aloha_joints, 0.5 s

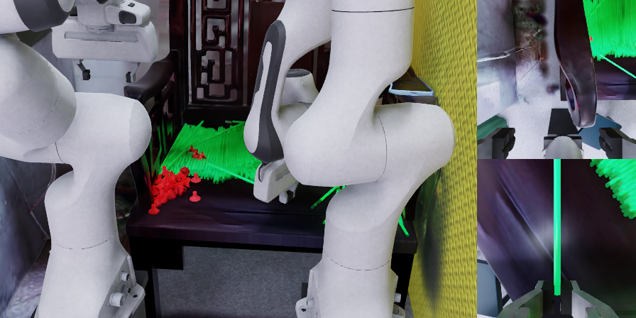R joints 19 12 1 -167 -7 178 14, 303 -106 49, 0 0 -100, 85 -53 0, 5. L joints 2 -50 3 -164 3 113 48, 278 255 319, -3 1 -100, -1 -100 -1, 78. Camera -796 -128 766, 86 10 -50, 12 -99 0
[0.031, -0.867, 0.049, -2.859, 0.052, 1.965, 0.836, 1.00, 0.340, 0.205, 0.011, -2.907, -0.122, 3.113, 0.253, 0.06]

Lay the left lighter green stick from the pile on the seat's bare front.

[0.031, -0.867, 0.049, -2.859, 0.052, 1.965, 0.836, 1.00, 0.376, 0.366, -0.057, -2.909, -0.164, 3.275, 0.186, 0.01]
